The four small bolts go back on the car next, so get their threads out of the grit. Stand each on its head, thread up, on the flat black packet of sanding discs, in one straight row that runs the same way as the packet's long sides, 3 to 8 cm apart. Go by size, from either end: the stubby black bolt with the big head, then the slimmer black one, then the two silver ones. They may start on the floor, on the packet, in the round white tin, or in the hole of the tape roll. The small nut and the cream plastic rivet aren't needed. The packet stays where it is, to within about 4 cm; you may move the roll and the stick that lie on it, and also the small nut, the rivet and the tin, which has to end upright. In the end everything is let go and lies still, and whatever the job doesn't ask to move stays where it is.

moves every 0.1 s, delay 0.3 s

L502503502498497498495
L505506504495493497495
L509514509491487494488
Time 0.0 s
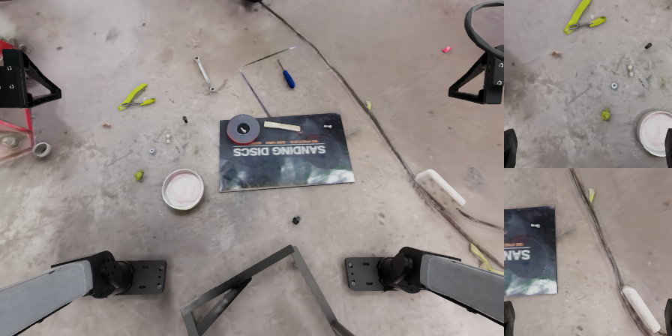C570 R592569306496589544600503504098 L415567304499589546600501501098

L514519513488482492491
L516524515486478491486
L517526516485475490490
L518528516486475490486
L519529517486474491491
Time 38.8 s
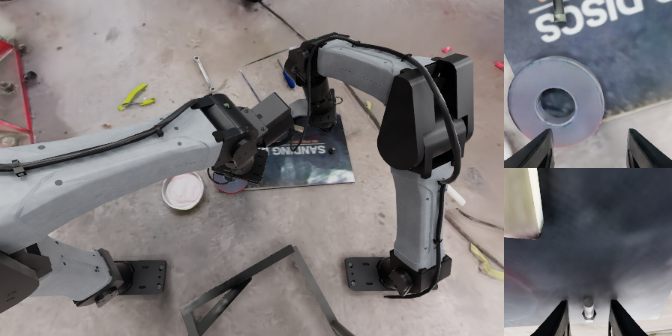C570 R558640333544589491513503599027 L497623294503599516597501476049

L499503500
L499503500
L500503499
L500503499
L499503499
L499503500
L499502500
L500502499
L500502499
L500502499
L499502500
L499502500
L500502500
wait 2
R501500500500500499479
R501500500500499499479
R500500500500500500490
hold
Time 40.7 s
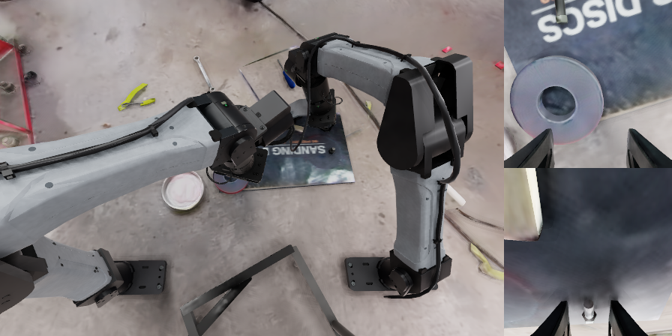C570 R558640333544589491514503599022 L496622294503599516597501477049

hold
hold
hold
hold
hold
hold
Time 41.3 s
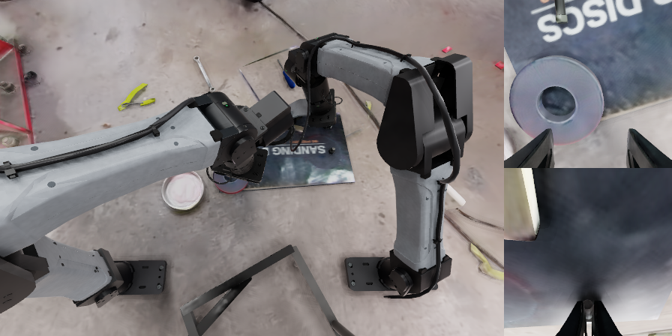C570 R558640333544589491514503599008 L496622294503599516597501477049

R500495499500500500495 L500499503498497499500
R500491499500500500495 L500498506495493498500
R498483501500500501495 L501496512491487496494
R497476503501500502504 L501493519489481494494
R489479509506502508500 L501492523487478494491
R483487511509503514500 L500493522485477494494
R477490513513505520500 L500496521483477494492
R472488518517506524500 L499497521483477494495
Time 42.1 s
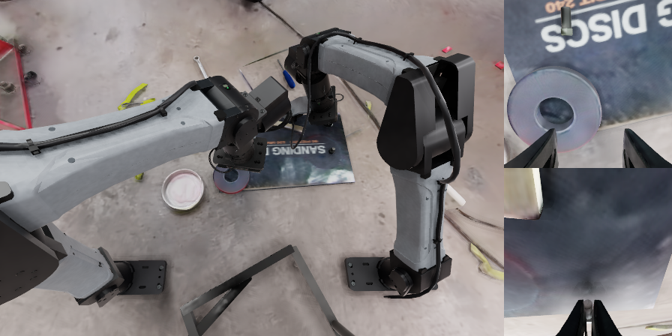C570 R558637333544589491514503599007 L497622299505599510599496488043

R472480520520507527500 L499498522482477494492
R472475522521508528500 L500498522482477494494
R474472516521508528500 L500499521482477494492
R475470513521509529500 L499500520482477494495
R476469509520509529500 L499502517481477494493
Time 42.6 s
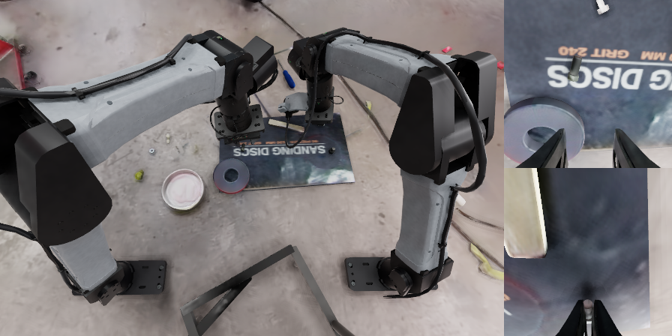C570 R552638334527596497519498598007 L497622313512599497598488518031

R475467510521509529500 L500503517481476494495
R475466512522509530500 L500505514481476494500
R475466510522508530500 L500506512480476494500
R474465511522508530500 L500513510481478494500
R474463512523508530500 L501518510482480495500
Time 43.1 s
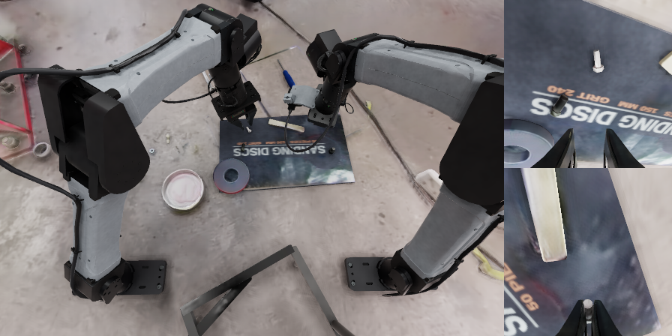C570 R548633332500599510532490594007 L497625326523596486587486547021

R474461512524508530500 L501514502486486497500
R475459512524508530500 L502505497490491498500
R476457513524508530500 L502496492494495498500
R476455514525508531500 L502492494496497498500
R477454514526508531500 L501493494496498499500
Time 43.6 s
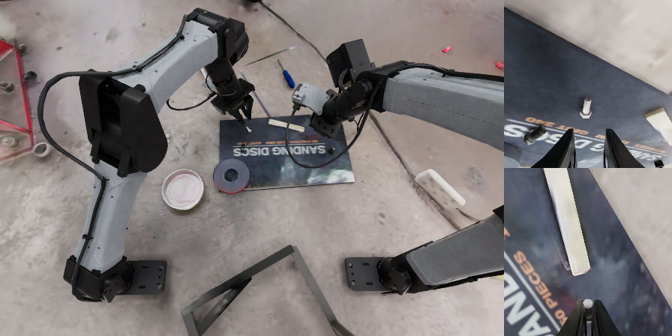C570 R543630328476593527546487588007 L497633333533592477574491567021

R479452513526508531500 L501492494497498499500
R480447514527507530500 L501492495498498499500
R480444514529506530500 L500494497
R481441512530506530500 L500494498
R482439510530505530500 L499495498
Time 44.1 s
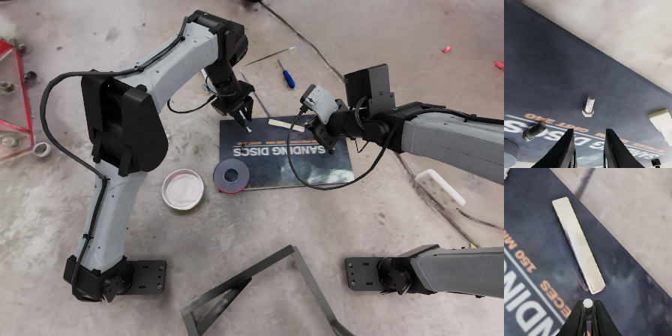C570 R539626325457578545560487579007 L497633332534590475572492569021

R484436509530505530500 L499495498
R483432507532503530500 L499495499
R485429504533503529500 L500494501
R488426502534502528500 L501495502
R491429497533502527500 L500497502
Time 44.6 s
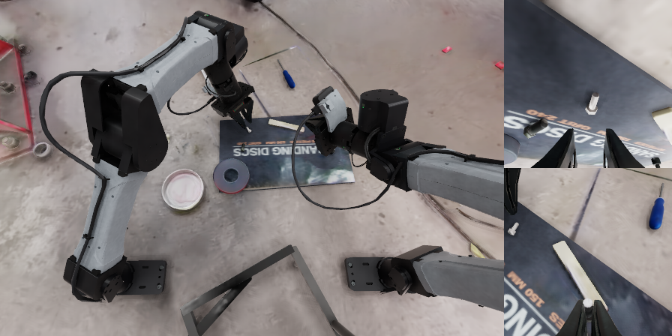C570 R537620324446554564571490569007 L497633331535590473571494570021

R495434493532503526500
R494458490523501519500
R494481489514499512500
R493496489508498507500
R494491492508498505500
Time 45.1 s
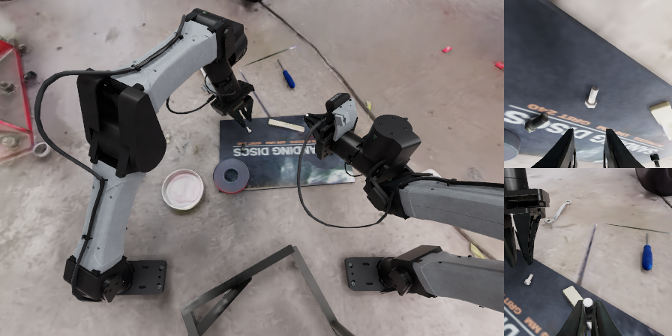C570 R535612321439525575576493564007 L497632331535590474571493570021

R494496491506498504500
R495499490505498503500
R494510486502497502500
R495511489502498502500
R496505496504499503500
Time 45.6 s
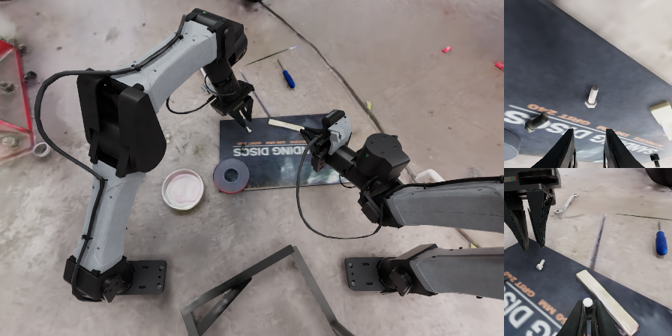C570 R534619317437526574575496566007 L497632331535590474571493570021

R496499500506500504500
R496495502507500504500
R495492502507500504500
R495489502507500504500
R495487502507499504500
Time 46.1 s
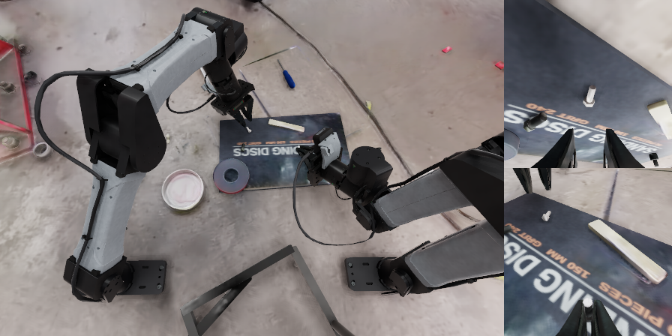C570 R534635311438538568574500567007 L497631331535590474571492570021

R496486503507499504500
R496489502506499504500
R497492501505500503500
R498495500503500502500
R498498499
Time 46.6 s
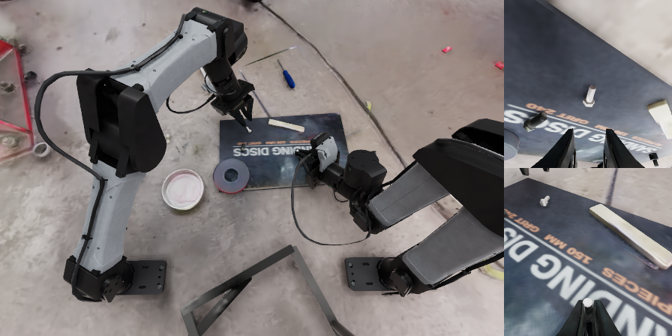C570 R534638311438540568574500567007 L497631331535590474571492570021

R498498498
R498498498
R498498498
R499498498
R499498498
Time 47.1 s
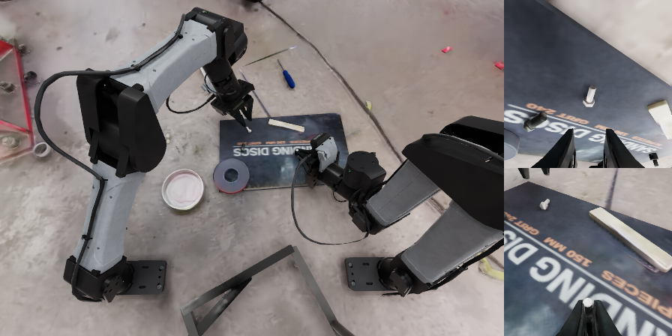C570 R534638311438537569574500567007 L497631331535590474571492570021

R499498498
R499498498
R499498498
R499498498
R499498499
R499498499
R499498500
hold
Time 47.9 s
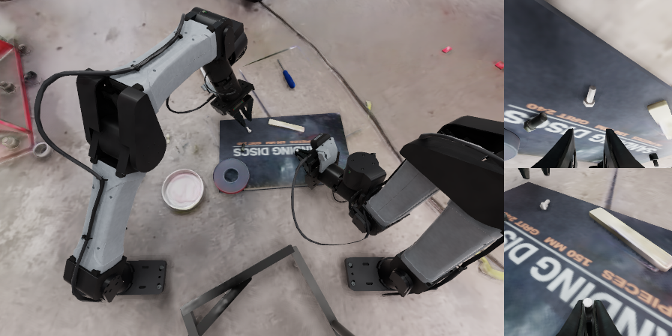C570 R534638311438537569574500567007 L497631331535590474571492570021

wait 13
R499498500500499500518 L502502500499499500500
R500498500500500500518 L503503501499498501500
R501490499500500500513 L504506502498498501500
R502479500 L503511501497497502500
R507468494 L502519498496497502500
R512469489 L501523495496498502500
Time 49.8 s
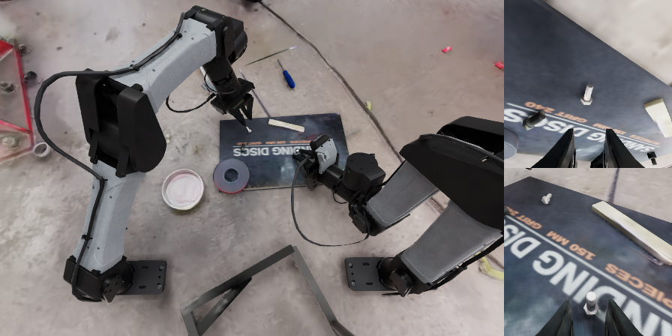C570 R534639310438539568574501567024 L497630332536590476571491570021

R513482487 L501522495496498502500
R514493486496501497500 L502519497
R516502487494501496500 L503515499
R516502487495501497500 L502516499
R514499490497501497500 L502516498
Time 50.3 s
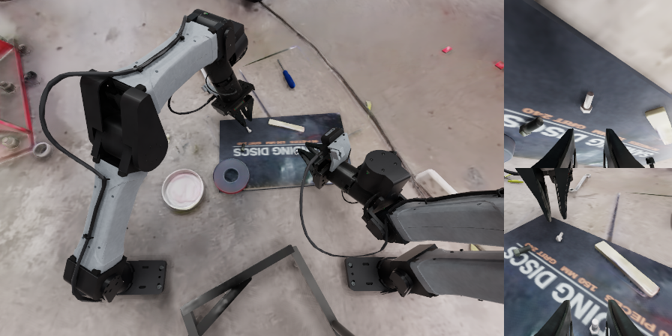C570 R534625308435531570573499568024 L497633332535590475569493572021

R511500491497501497500 L502515498
R510501493497501497500 L502516497
R509503495498501497500 L502514497
R507505497498501497500 L502516497
R506507499498501498500 L502518497
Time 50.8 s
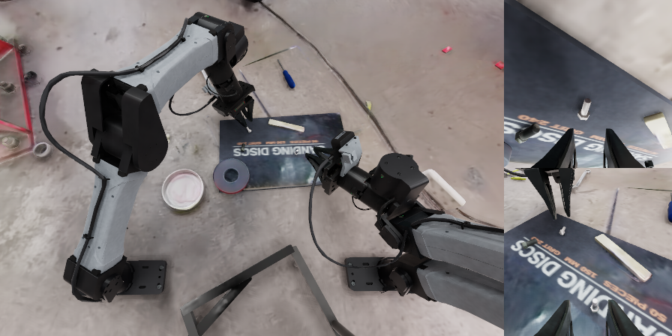C570 R538621303436535569573501568024 L498634332536590475569492572021

R505503501 L501521497
R505501502 L502520497
R504500502 L502516498
R503500502 L502514498
R502499501 L502513498
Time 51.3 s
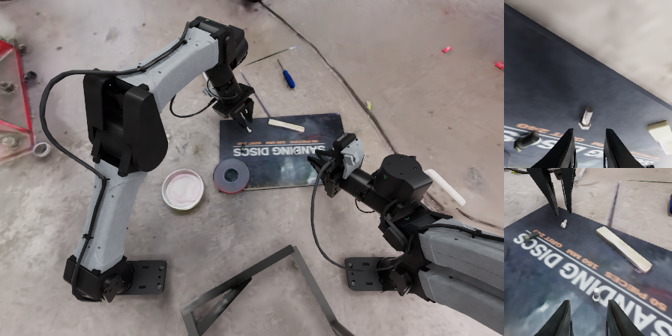C570 R539622302436537567573502568024 L498636332535590475569493572021

R502498501 L502513497
R501498501 L501513497
R500498501 L501513497
L500510497
L500506498
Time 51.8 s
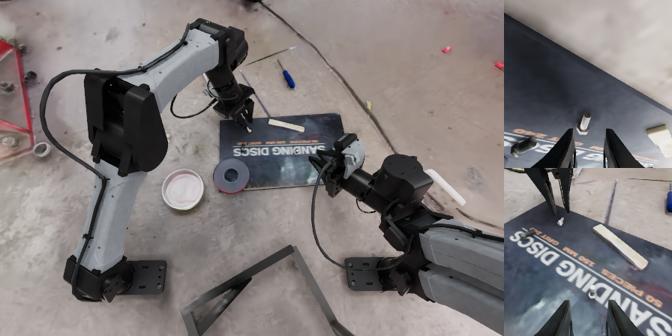C570 R540623302437538568574501568024 L498637332536590476569492572021

R500498501
R500498501
hold
hold
hold
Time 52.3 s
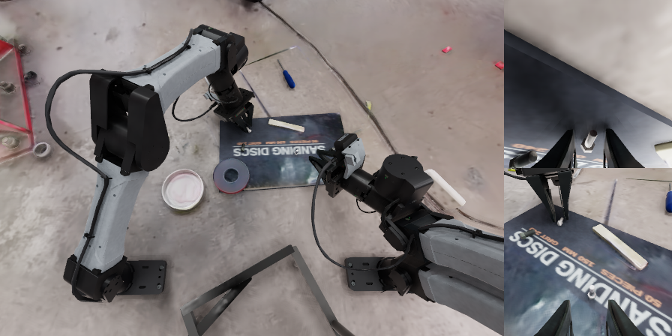C570 R540623302437538568574501568024 L497640332535590474568495573021

L502498499
L503496497
L503498498
L502500498
L502500498
L502500498
L502500498
L502500498
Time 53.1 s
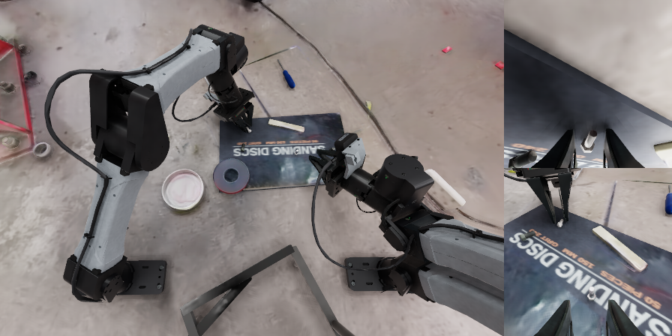C570 R540622302437537568574501568024 L497640332535590474568495574021

L502500498
L502500498
L502500498
L502500498
L502495498
L502491498
L502490498
L502489498
L502492498
L502495498
L502495498
L502497498
L502500498
L502500498
L502499498
L502499498
L502499498
L502499498
L502499498
L502499498
L502499498
L503495497500501499500
L504491496498500498500
L504491496
L504492496
L504495496
L504498496
L503499497
L503499497
L503499497
L503499497
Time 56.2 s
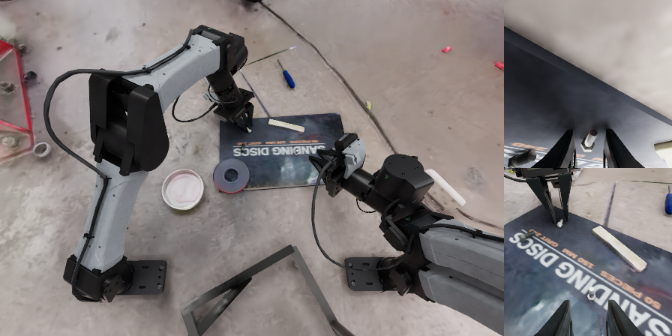C570 R540622302437537568574501568024 L498640332536589474567495574021

L503499497
L503499497
L503499497
L503499497
L503499497
L503499498500501499485
L502499498500501499485
L502498500501501499494
L503498501
L503498501
L503498501
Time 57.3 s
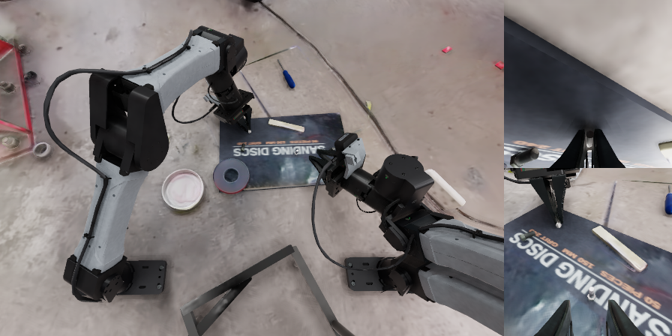C570 R540622302437537568574501568024 L498640331537589472567496574007

L503498501
L503498501
L503498501
L503498501
L503498501
L503498501
L503498501
L503498501
R506497500497503498500 L503494501501501499495
R511494501494506497500 L503489501501501499495
R521484501490509496500 L502483503502501500495
R529484500484512494500 L501477506504501500504
R529495496481511494500 L499477507504500501500
R530502491477510493500 L497484510508500504500
R531508488475509493500 L495489514512500506500
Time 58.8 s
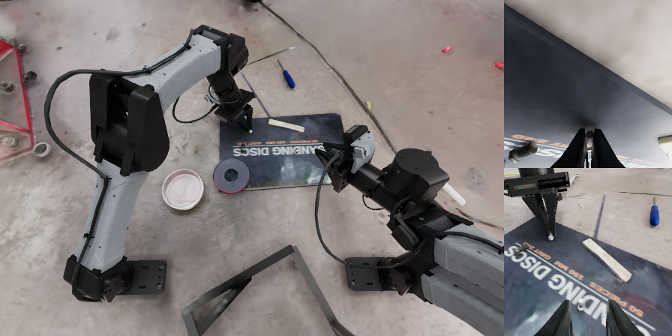C570 R543614304441536573578499563024 L499639330537589472567495574006

R531499489476509494500 L496490519516500508500
R530489489479508495500 L496488522519500508500
R528487488480507495500 L497481526522499508500
R526488487480506495500 L496476527524499508500
R525489487479506495500 L498472525526499509500
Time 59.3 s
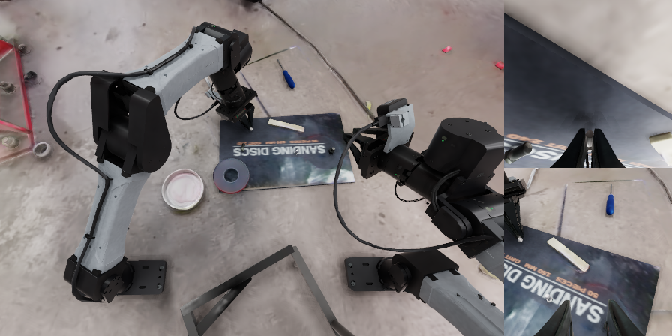C570 R556603307456550575587504549024 L499639332533592477569494573007

R525488487478507496500 L498470522526500510500
R524489487479507496500 L499469519525500509500
R525488487479508496500 L501466516526501510500
R527489487478509495500 L502465512528501512500
R519497487482506496500 L501467513524500509500
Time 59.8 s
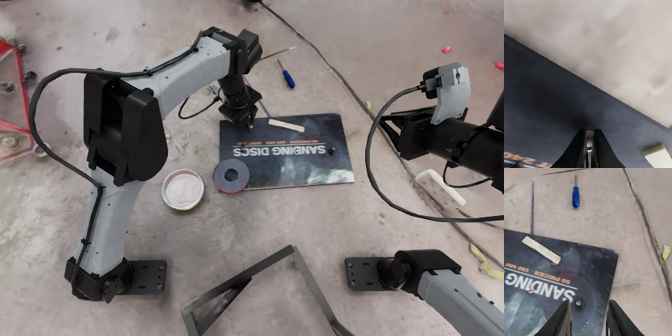C570 R568589308469563572593506535024 L499639334522597493571489569007

R510507487486503498500 L503466512525501509500
R502515485489500499500 L503465512527501510500
R500514489491499499500 L503464508530501512500
R499510493494499499500 L506461506532502512500
R499508495495499500500 L509459507533502512500
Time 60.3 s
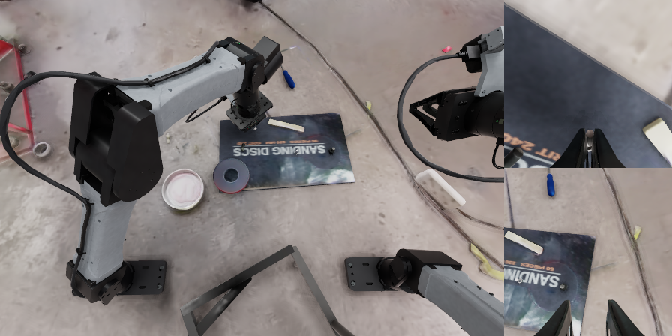C570 R576582307479573564597507524024 L502636331508599511577487563007

R499506496497499500500 L509458509533502511500
R499504498 L508459510534501511500
R499502499 L507460509534501511500
L509459507534502511500
L511458507534502510500
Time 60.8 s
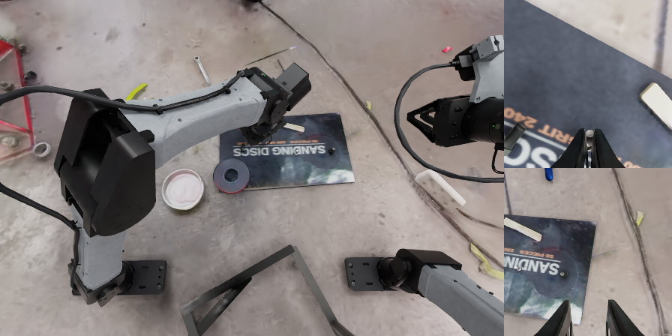C570 R577585305479577560597507524024 L506632325494593536585486551006

L512457507534502509500
L512456506535502509500
L513456506535503509500
L514457505535503509500
L515459505534503509500
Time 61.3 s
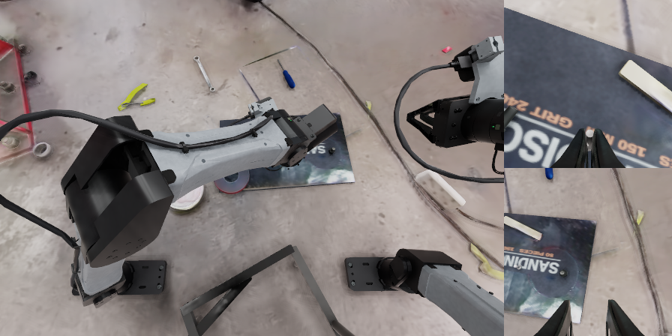C570 R577585305479577560597507525024 L512630320484578561591488540006

L516462504533502508500
L513473500529502508500
L510485497526501509500
L505503493518501509500
L503511493513501508500
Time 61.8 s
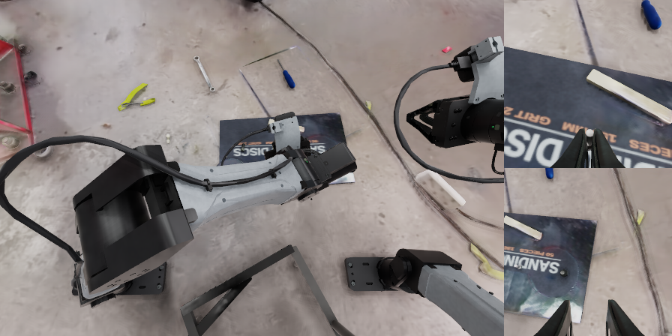C570 R577585305479577560597507525024 L519624316484553583596488526006

L501511494509501507500
L501501500508499504500
L501498504508498502500
L499498506508498501500
L499496507508498501500
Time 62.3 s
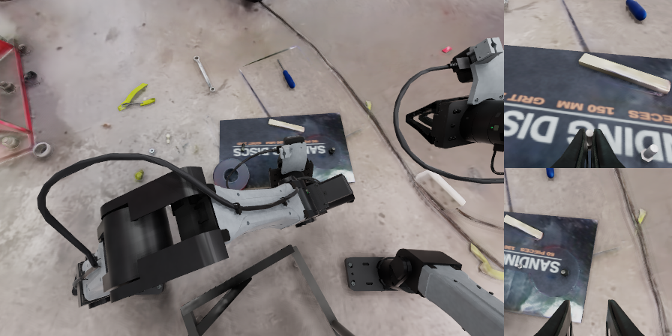C570 R576585305479578559597508525024 L522632310485542589598495519006

L498498506507498502500
L499497505507497502500
L499497505506497502500
L499495504506497502500
L498497504505498503500
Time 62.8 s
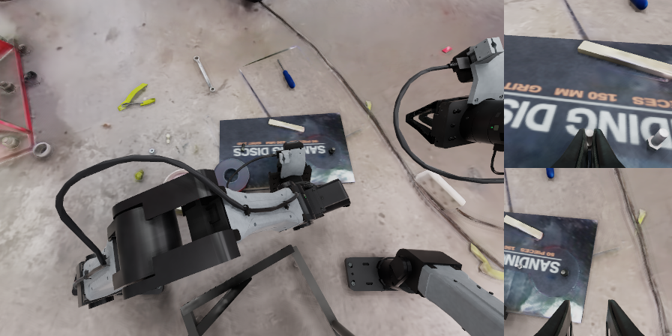C570 R576585305479577560597508525024 L521636309485542590598497518006

L498500504504498503500
L497503504504498504500
L497503504503498504500
L497503504502498504500
L497503504501499503500
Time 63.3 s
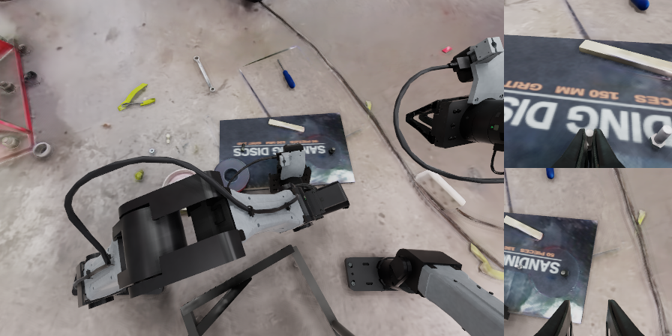C570 R576585305479577560597507525024 L521637309484539591598497519006

L497502504501499503500
L497503504501499503500
L497503504501499503500
L497503503501499503500
L498503502
L499503502
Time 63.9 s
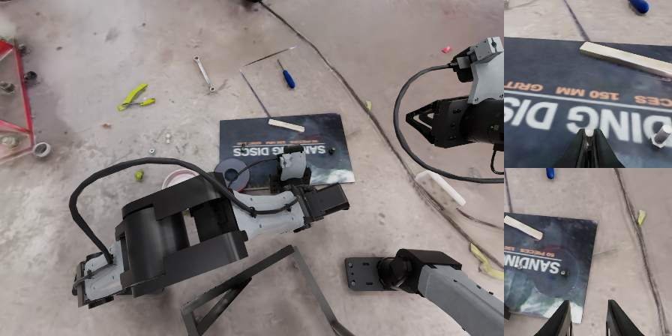C570 R576585305479577560597507525024 L521637309483537591598497519006

L499502502
L499502502
L499502502
L500501502499500500519
L500500501499500500519
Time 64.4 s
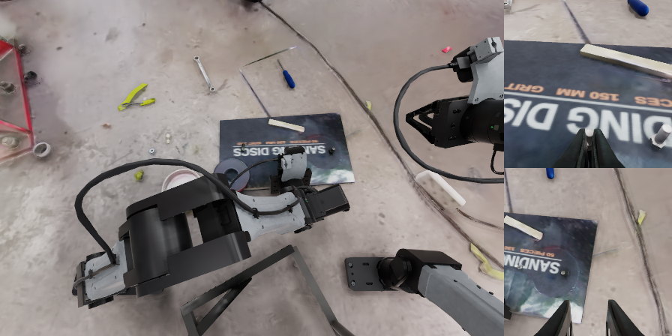C570 R576585305479577560597507525024 L521637309482535592598498520006

L500491500499500500513
L499480498
L501468490
L502456482
L501456484498500497500
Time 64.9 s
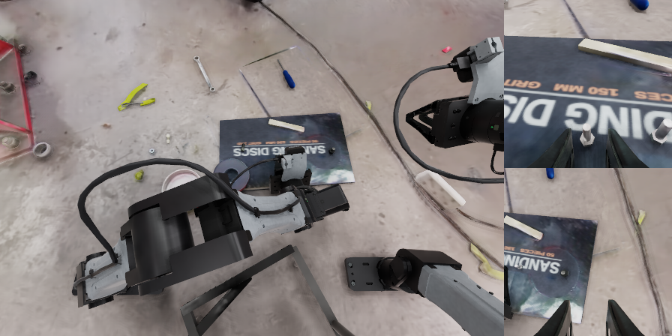C570 R576585305479577560597507525024 L522638309483537591598500519024

L502456490495500494500
L500458498489501490500
L499461503485501489500
L495464505481502489500
L492467507479502490500
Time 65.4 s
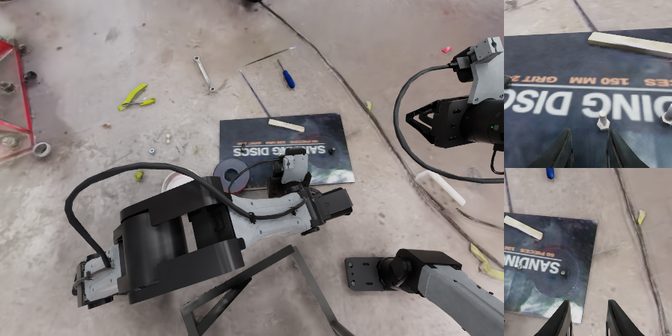C570 R576585305479577560597507525024 L520635305480544588598508518024

L491470506478504491500
L491472504478505491500
L492471504478505491500
L493470504478506491500
L493470505478506491500
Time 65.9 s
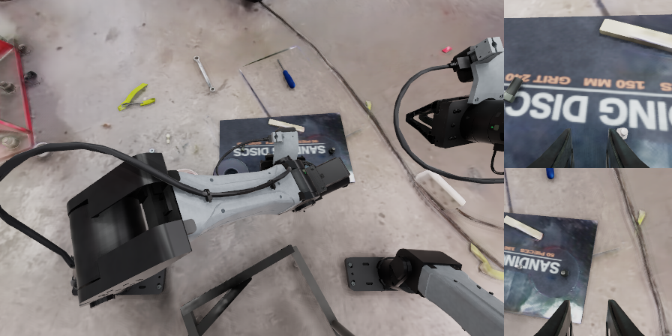C570 R576585305479577560597507525024 L515632308484568571599507516024

L493469505478506491500
L492469505478506491500
L492470504478506491500
L491472503478506491500
L490477502478507492500
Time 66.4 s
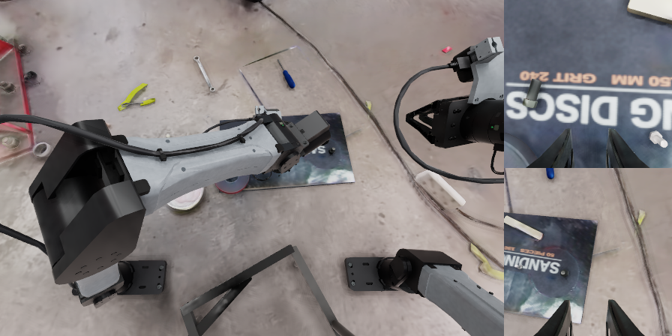C570 R576585305479577560597507525024 L508631311489589544599507511024

L489483500477507493500
L489491499476507495500
L489495498476507496500
L489495496476508496500
L489494495476507496500
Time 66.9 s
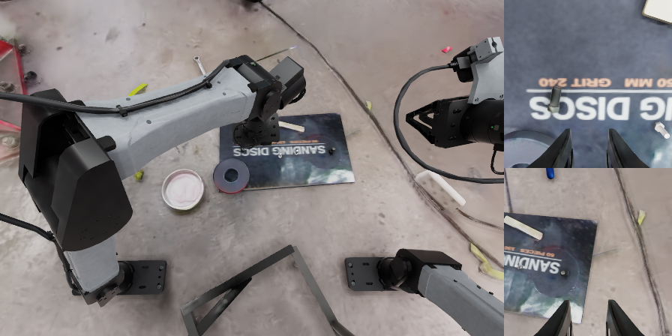C570 R576585305479577560597507525024 L503627316500599515600499506024

L489493495476507495500
L493491493483506497500
L493492491488505498500
L495491490492504499500
L497492495494503498500
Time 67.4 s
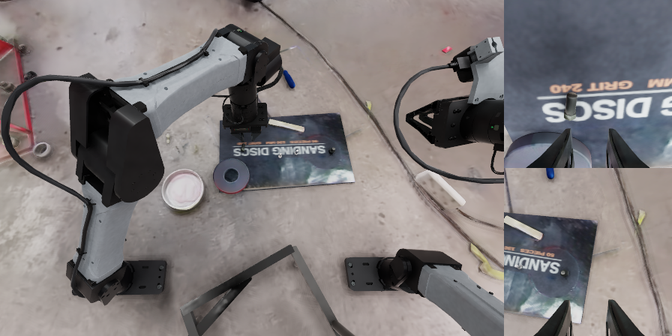C570 R576585305479577560597507525024 L498630319505599484600496502024

L499494499496503498500
L497496500496502498500
L495497501496502499500
L497494502
L499491501
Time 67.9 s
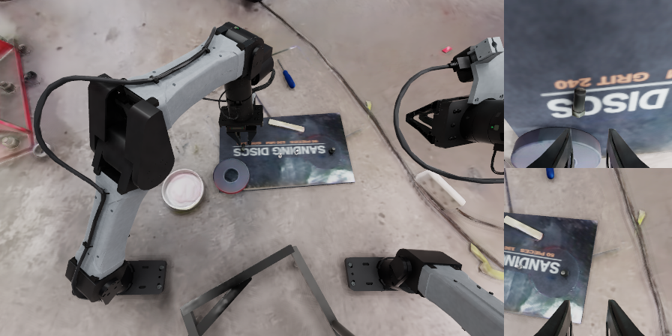C570 R576585305479577560597507525025 L497633316505595471600494499024

L500488500
L500487500
L501487501
L501488501
L501489501
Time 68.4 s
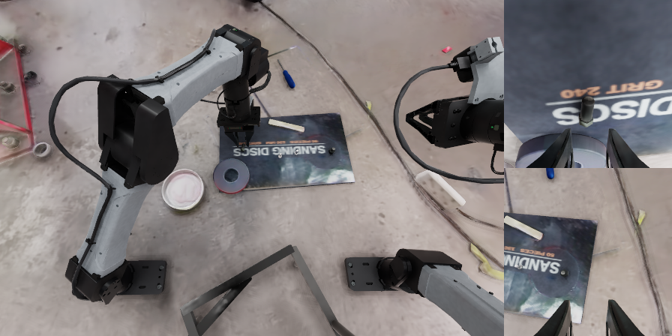C570 R576585305479577560597507525025 L495635317506594466600493498024

L500491501
L500491501
L500491502
L500492502
L501492502
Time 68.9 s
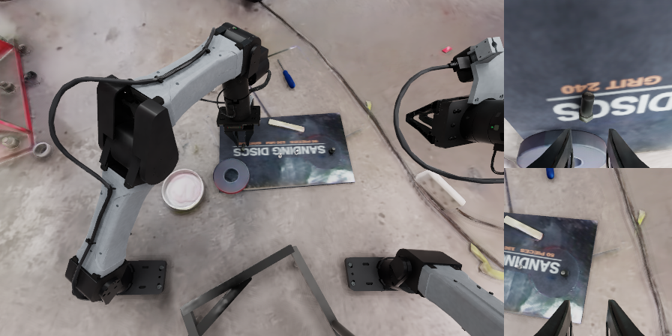C570 R576585305479577560597507525025 L495634316505594466600493498024

L501493501
L500496501
hold
hold
L500503500
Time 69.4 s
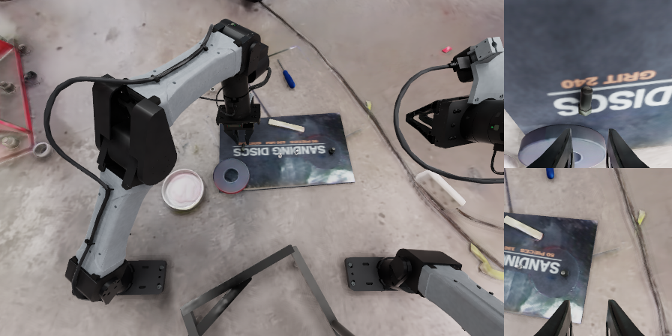C570 R576585305479577560597507525025 L495632317506594467600493498024

L500503500
L500503500
L500502500
L500502500
L500502500
L500502500
L500502500
L500502500
L500502500
L500509500500499500506
L499514501500498500506
L499514501
L501512502
L502511503
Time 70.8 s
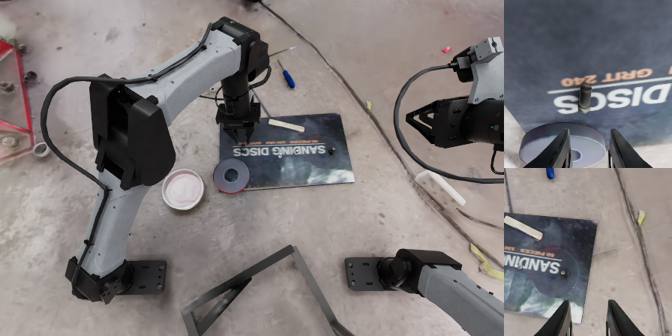C570 R576585305479577560597507525025 L495632317506594468600493498028

L501512501
L500510501
L500509501
L501510501
L500512500
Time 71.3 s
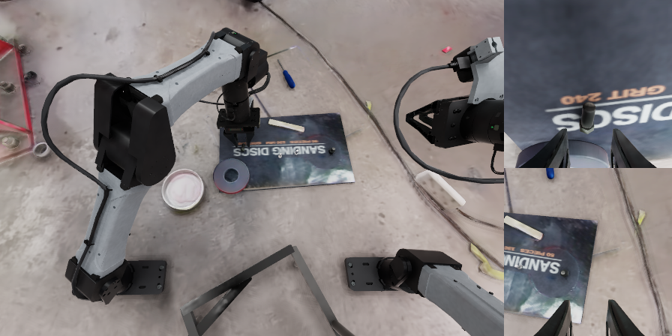C570 R576585305479577560597507525025 L495636317506594468600493498029

L500510500
L500507500
L500505501
L500504500
L500504500
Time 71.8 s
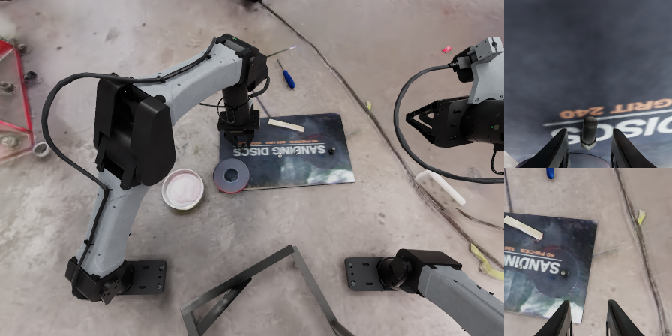C570 R576585305479577560597507525025 L495639317507595468600492498029

L500504499
L499503499
L499503499
hold
hold
